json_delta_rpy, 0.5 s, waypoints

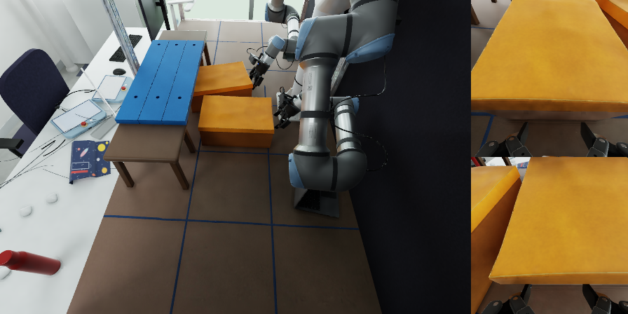R 314 -79 96, 50 24 -83, 25 -96 -13, 87. L 173 242 100, 54 -6 -84, -2 -100 7, 88. Camera 378 1113 1013, 1 -56 -83, -100 -3 1

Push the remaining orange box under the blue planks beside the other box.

{"right": {"position": {"x": 35.6, "y": 21.6, "z": -1.4}, "rotation": {"roll": 0.5, "pitch": 0.3, "yaw": -3.1}, "grip": 0.99}, "left": {"position": {"x": 32.5, "y": -1.8, "z": -1.2}, "rotation": {"roll": 0.2, "pitch": -0.2, "yaw": 0.1}}}
